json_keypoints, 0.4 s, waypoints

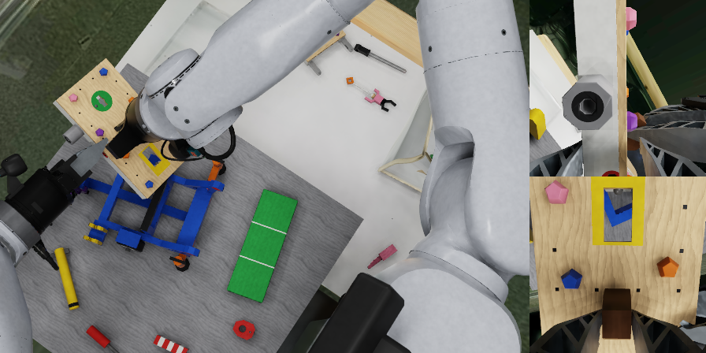R 457 -105 332, 49 18 -86, 8 97 24, 16. L 473 -56 325, -8 -97 -24, -49 -17 85, 34. Camera 124 22 1240, 13 -19 -97, -83 -56 0
{"right": {"points": [398.8, -125.8, 434.7, 455.9, -122.1, 327.8, 458.7, -87.3, 336.5]}, "left": {"points": [482.0, 59.9, 353.7, 459.3, -60.9, 347.8, 485.9, -51.5, 301.6]}}

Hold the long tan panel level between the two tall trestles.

{"right": {"points": [399.8, -125.4, 436.6, 458.1, -113.8, 331.9, 459.5, -94.4, 336.7]}, "left": {"points": [482.3, 61.4, 352.9, 460.1, -59.3, 345.7, 486.2, -49.6, 300.3]}}
